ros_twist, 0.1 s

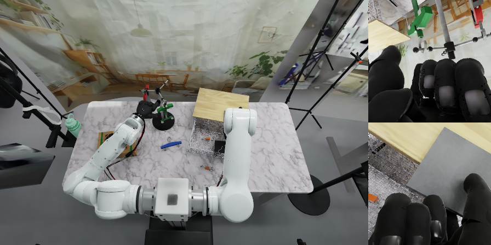R 526 -335 186, 90 -36 -24, 17 -20 96, 29, tips 0 -124 194, 17 -152 190, 11 -119 113, 15 -111 103, 21 -115 96. L 495 122 383, 37 -46 -81, 90 -4 44, 37, tips -33 134 201, -25 169 202, -11 118 119, -7 115 105, 2 117 92. Camera -141 -50 1289, 52 2 -85, 2 -100 -1

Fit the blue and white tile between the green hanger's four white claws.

right_twist: {linear: {x: 0.000, y: 0.000, z: 0.000}, angular: {x: 0.00, y: 0.00, z: 0.00}}
right_gripper: {position: 0.000}
right_thumb: {thumb_x: 0.000, thumb_y: 0.000, thumb_z: 0.000}
right_index: {index_x: 0.000, index_y: 0.000, index_z: 0.000}
right_middle: {middle_x: 0.000, middle_y: 0.000, middle_z: 0.000}
right_ring: {ring_x: 0.000, ring_y: 0.000, ring_z: 0.000}
right_little: {little_x: 0.000, little_y: 0.000, little_z: 0.000}
left_twist: {linear: {x: 0.000, y: 0.000, z: 0.000}, angular: {x: 0.00, y: 0.00, z: 0.00}}
left_gripper: {position: 0.039}
left_thumb: {thumb_x: 0.000, thumb_y: 0.000, thumb_z: 0.000}
left_index: {index_x: 0.000, index_y: 0.000, index_z: 0.000}
left_middle: {middle_x: 0.000, middle_y: 0.000, middle_z: 0.000}
left_ring: {ring_x: 0.000, ring_y: 0.000, ring_z: 0.000}
left_little: {little_x: 0.000, little_y: 0.000, little_z: 0.000}
